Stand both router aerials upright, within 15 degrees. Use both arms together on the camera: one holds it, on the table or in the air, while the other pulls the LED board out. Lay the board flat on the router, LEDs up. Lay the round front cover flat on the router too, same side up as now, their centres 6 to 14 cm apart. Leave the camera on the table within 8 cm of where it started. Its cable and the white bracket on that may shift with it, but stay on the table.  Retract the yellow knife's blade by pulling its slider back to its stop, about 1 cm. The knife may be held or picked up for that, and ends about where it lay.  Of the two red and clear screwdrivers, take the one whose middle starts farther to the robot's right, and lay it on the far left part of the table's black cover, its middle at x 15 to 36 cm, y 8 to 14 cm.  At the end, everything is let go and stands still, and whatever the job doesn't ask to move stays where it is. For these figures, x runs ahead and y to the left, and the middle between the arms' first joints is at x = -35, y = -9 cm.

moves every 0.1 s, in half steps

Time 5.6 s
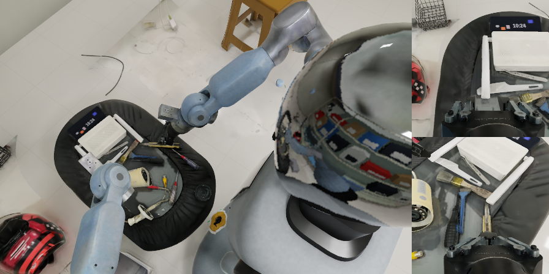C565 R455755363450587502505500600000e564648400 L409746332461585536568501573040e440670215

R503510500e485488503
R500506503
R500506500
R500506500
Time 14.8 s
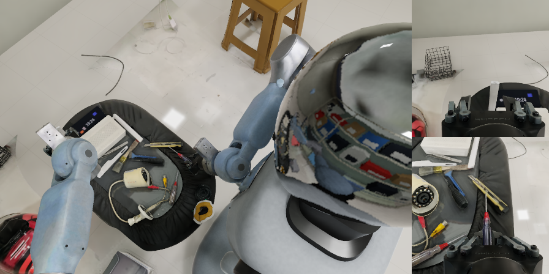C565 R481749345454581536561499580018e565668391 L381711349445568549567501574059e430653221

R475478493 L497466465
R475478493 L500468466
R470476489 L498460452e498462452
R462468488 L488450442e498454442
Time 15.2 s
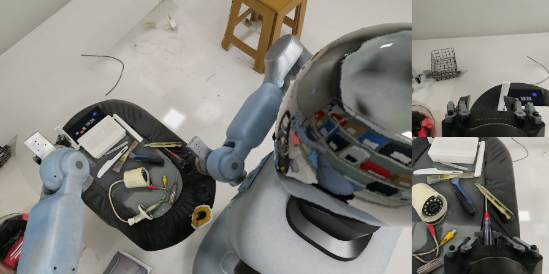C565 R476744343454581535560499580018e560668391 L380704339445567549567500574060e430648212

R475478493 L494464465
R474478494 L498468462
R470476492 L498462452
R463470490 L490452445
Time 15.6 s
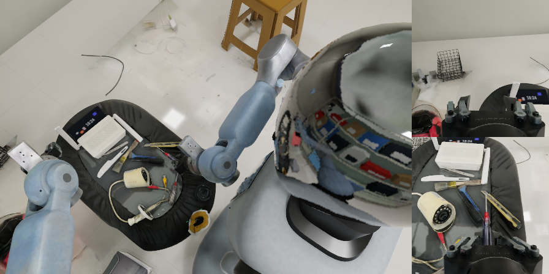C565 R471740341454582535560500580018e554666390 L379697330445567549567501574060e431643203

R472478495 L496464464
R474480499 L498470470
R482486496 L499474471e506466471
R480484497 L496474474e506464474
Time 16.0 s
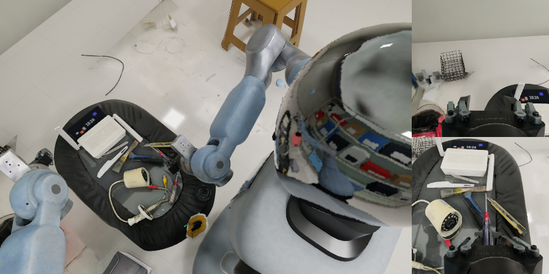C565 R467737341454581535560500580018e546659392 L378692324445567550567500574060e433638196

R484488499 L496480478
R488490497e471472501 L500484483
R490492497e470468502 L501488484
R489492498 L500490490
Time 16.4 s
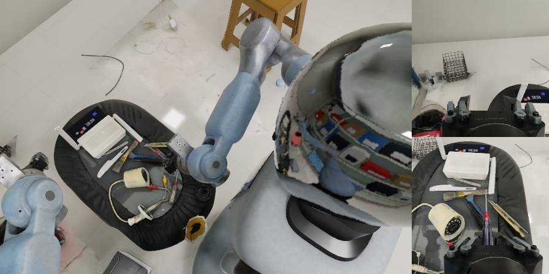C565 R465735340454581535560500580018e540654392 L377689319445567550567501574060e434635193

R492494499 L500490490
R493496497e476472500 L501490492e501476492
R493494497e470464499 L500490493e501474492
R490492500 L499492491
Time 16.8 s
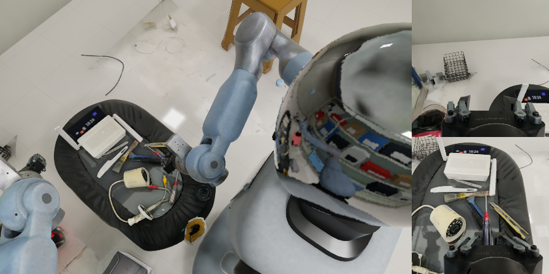C565 R464734340454581535560500580018e536650392 L377687318445567550567501574060e434632191

R493496497 L500496493
R496498498e483480497 L502498496
Re484480499
R496498501
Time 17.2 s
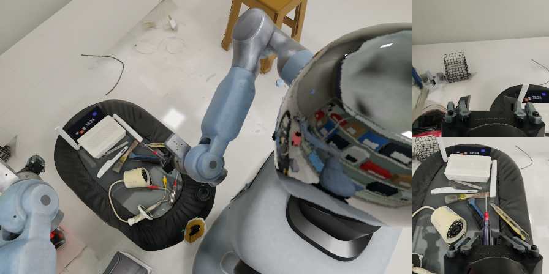C565 R463733340454581536560499580018e534646392 L377686317445567550567501574060e435631190

hold
hold
hold
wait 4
R471500491497492502490
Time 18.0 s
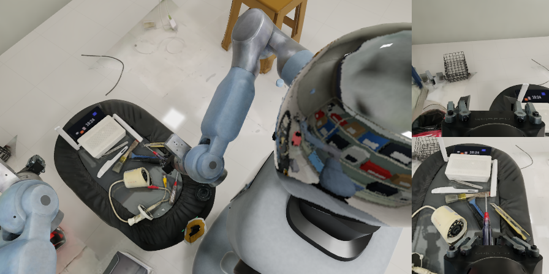C565 R462733339453581534559500581018e534646392 L377686317445567550567500574060e435631190

R443500482495484503490
R430498484495482503490
R457498494497490502490e483476497
R458500496497492502490e483476497
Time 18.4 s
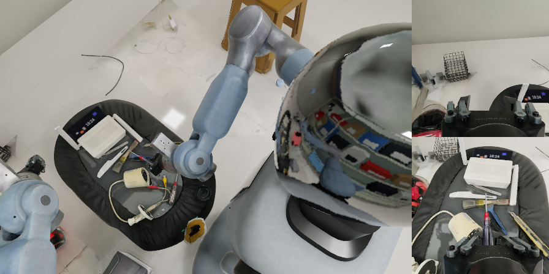C565 R451733336448581526550505586018e532644392 L377686317445567550567500574060e435631190

R442502485494484502490
R431500486494482502490
R456498497497492502490
R457498494497492502490
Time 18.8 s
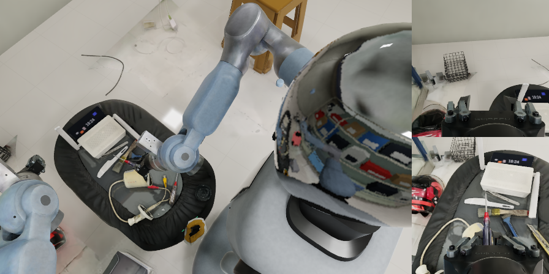C565 R440734332445582517541509591018e529642391 L377686317445567550567500574060e435631190

R444502484494484502490
R428500485495482503490
R456500497498492501490
R458504496497490502490e497514495
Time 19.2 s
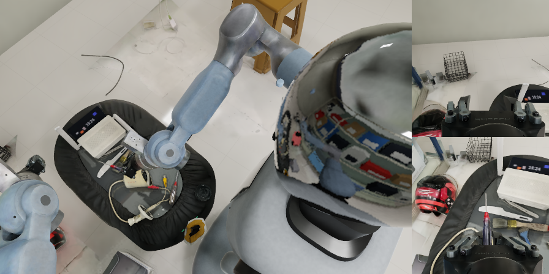C565 R429734329442581508531513594018e526641389 L377686317445567550567500574060e435631190

R442510485494482502490e494518492
R437512488494484502490
R439518490495490503490
R439528490497492502490
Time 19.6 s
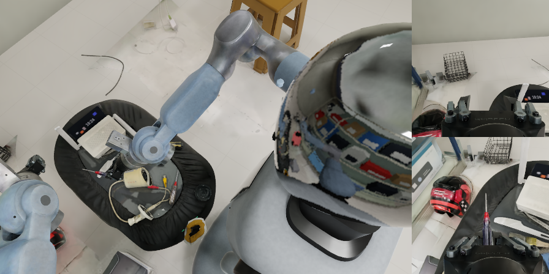C565 R418736326440580499521518596018e524644387 L377686317445567550567500574060e435631190

R440534489497492500490
R444540494
R448546496500496500490e477544465
R455548493e486548466
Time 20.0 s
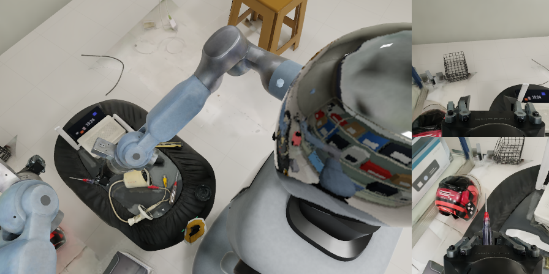C565 R406743322439579494515519597018e517649380 L377686317445567550567500574060e435631190

R470534499499500498490
R480528500
R484530502500498500490
R489532498
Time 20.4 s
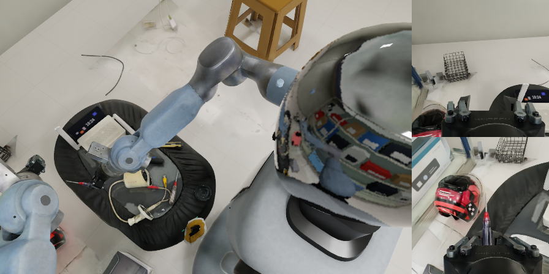C565 R400750321440579492514520597018e515654375 L377686317445567550567500574060e435631190

R491528501e502528486
R493522500e506528488
R496518498497500500490
R496512498
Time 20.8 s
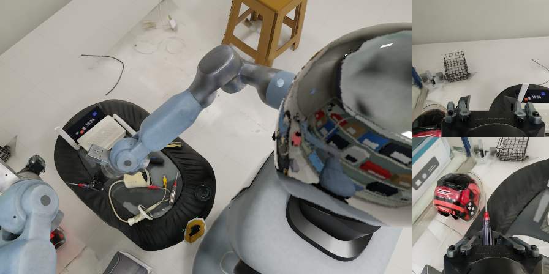C565 R398754321440579492514521597018e515658372 L377686317445567550567500574060e435631190

R496512501
R496514498
R497514500
R500512500
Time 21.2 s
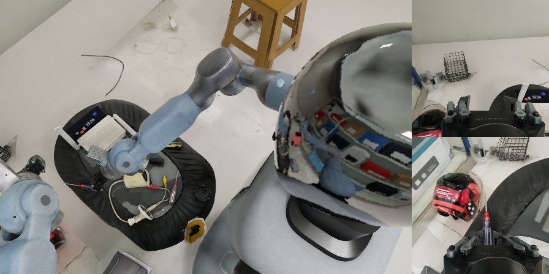C565 R397755320440579492514521597018e514659371 L377686317445567550567500574060e435631190

R500506500500498500516e508518497
R502504499500498500516e510518497
R504504502499500498513
R503502505
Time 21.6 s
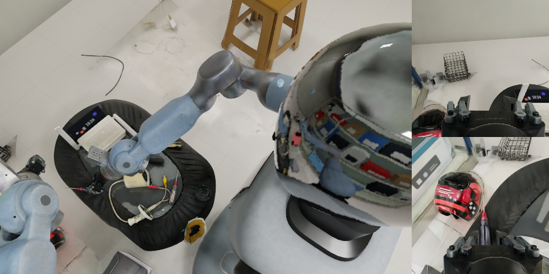C565 R397756319440579491512521597032e515661370 L377686317445567550567500574060e435631190

R502502506
R502502503
hold
hold
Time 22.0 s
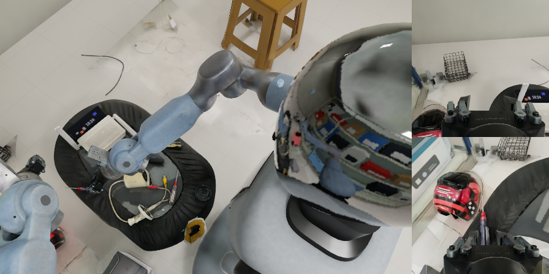C565 R397756320440579491513521597032e515661371 L377686317445567550567500574060e435631190

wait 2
R508472501
R518442504
R509450499
R523458491501496502540e525498524
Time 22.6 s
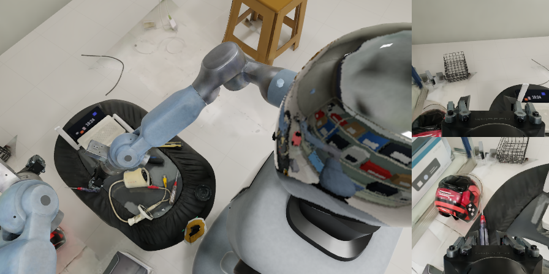C565 R400748322440579492513520597038e518658376 L377686317445567550567500574060e435631190

R547458493503492500540e537496535
R543458491501492502534 Le497482502
R546462489503490500516 Le497478502
R556462489503488500507
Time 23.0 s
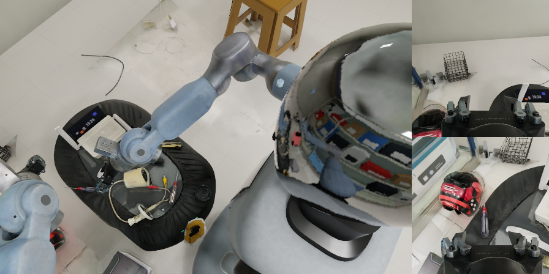C565 R410741321440580490507518598077e525656382 L377686317445567550567501574060e435629190

R564462493504488502500
R567468491506486501500 L526516501501492492530
R571472489504486499500 L551530503503486483530
R566474492504488499500 L566536509503486483521
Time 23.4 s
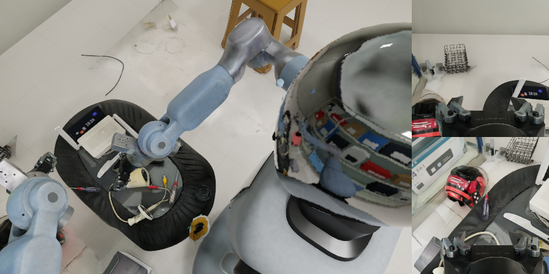C565 R424735321441580488499514599079e534652390 L383690316446570547561495579087e434630191

R569482493506488501500 L563536506503486483506
R570488492506488501500 L568538505503486480500
R573494492503488500500 L562536505504484482500
R571496493503488500500 L563534506504486482500
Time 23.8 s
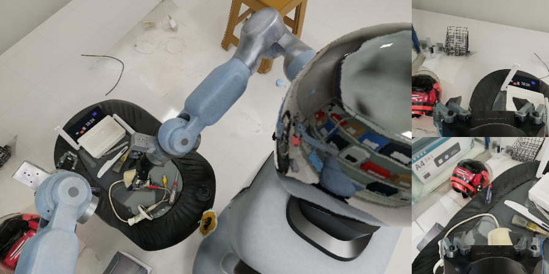C565 R438733321442580487491510599079e543649395 L396697317451576543550484585090e433633195

R574502494504488499500 L565536505502486482500
R575504491504488499500 L562536505502484482500
R576504492503488500500 L565536505504484482500
R576506492503488500500 L564538503504484482500
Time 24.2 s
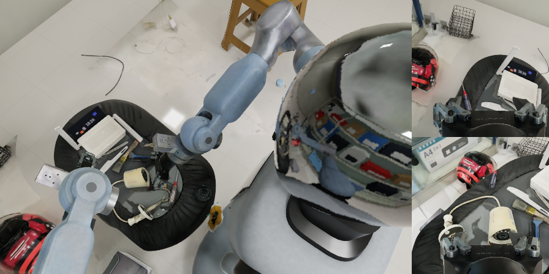C565 R453734321443580485483506598079e553646399 L408705318457581539537476590090e432636199

R576508492503490498500 L566538502502486482500e497528520
R575510491503490498500 L564536503502486482500e498530521
R576512492503490500500 L565538505503484480500
R577514491502490499500 L566538502502484482500
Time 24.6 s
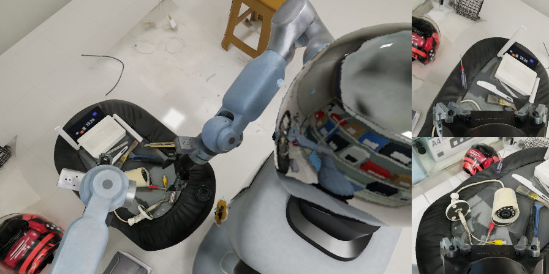C565 R468736321444581484477503597079e563644401 L421712318463586537522470593090e431642202

R576518492500492497500 L564538501502484482500
R571520493502494499500 L564538503503486480500
R574522494502494499500 L563538502502486482500
R573524492 L555538505503484483500
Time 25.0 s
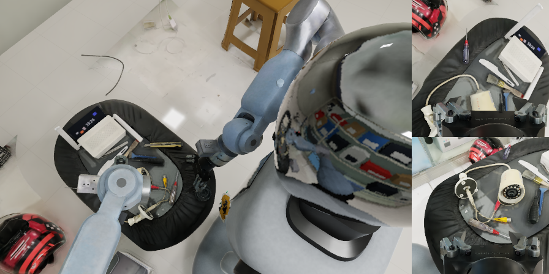C565 R482740321445581483472501596079e573643402 L434720319471589535507465594090e432648206

R571526493499496498500 L550538504503484483500
R569524493499494498500 L542536504503486483500
R545516495 L525524504502492489500
R535512494500498500500 L507528507500494493500
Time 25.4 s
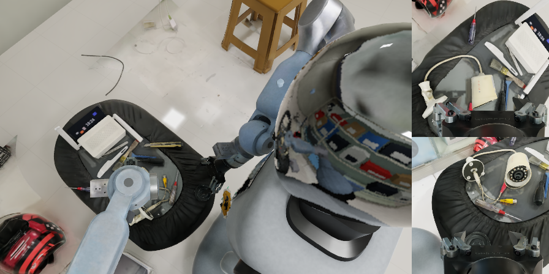C565 R493744321445582482469501595079e581642402 L441726320477591535495463593090e433652208

R534512496 L498534511501492494500e498508514
R536514496500498497500 L497536510499494496500
R526510496 L498532504498496497500
R522508496 L500526503499496496500
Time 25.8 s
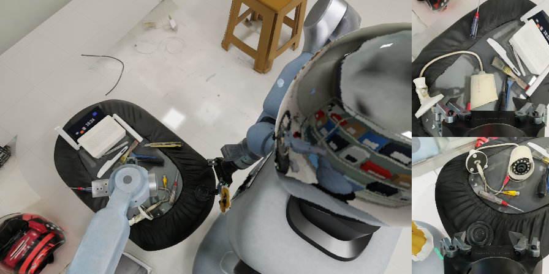C565 R499746321446582482468500595079e584642401 L441731322479591535491463592090e433654210

R519506496500498500500e522502496 L500520503
R515504497e519502496 L498516504499498498500
R512504496 L498514504499498498500
R510504497 L498514501e507514503
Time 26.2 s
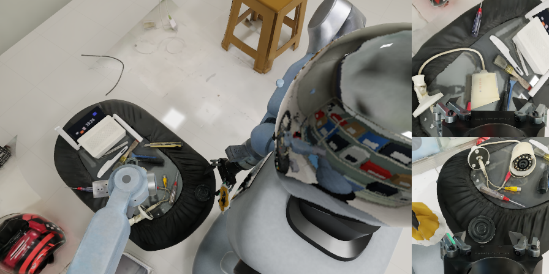C565 R501747321446582482468499595079e587642401 L441734323481592535488463592090e433656210

R512504496 L500512503499498498500e507516503
R512504496500498500500 L501514502500496497500
R509502496 L498508501
R505500497 L497504500
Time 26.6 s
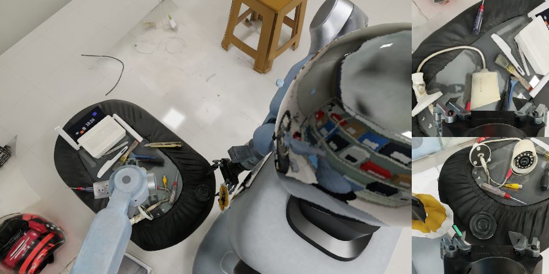C565 R503748321446582482467499594079e588642400 L441736323481592535486463592090e435659210

L497502500
hold
hold
hold
hold
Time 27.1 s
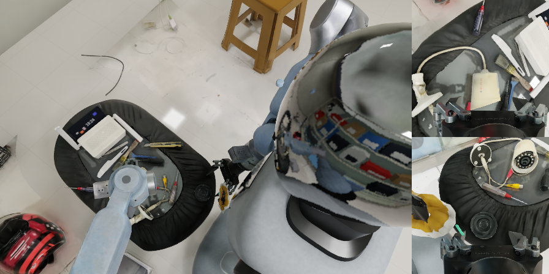C565 R503748320446582482467499594079e588642400 L441736323481592534486463592090e435659210

hold
hold
hold
R488518494 L493528510
R479534488 L487554519
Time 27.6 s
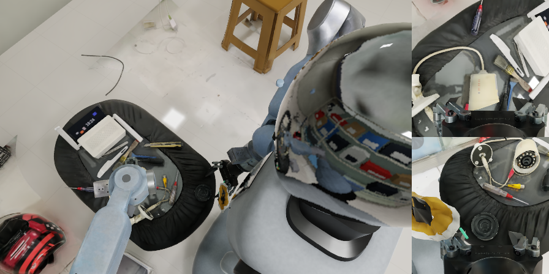C565 R503749320446582481467499594079e587643400 L440738325481592535486462591090e434659211

R481532491 L489554513
R480532492 L488554511
R473538490 L486558518
R477534492 L488552511e516536516
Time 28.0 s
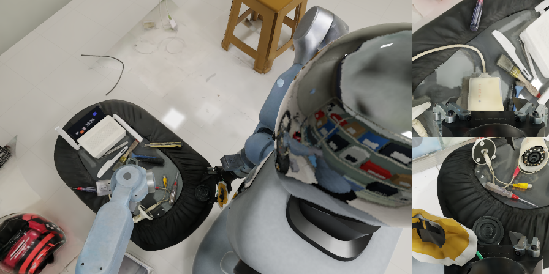C565 R498757317446582481466500594079e579650400 L437750329481592535487462592090e436664215

R483528497e488524494 L492538506e515530511
R490514500500500500468e499514496 L497518502499498498460
R497506500500500500468 L498504501500498500460
R503506500499500498477 L498500501500500500470
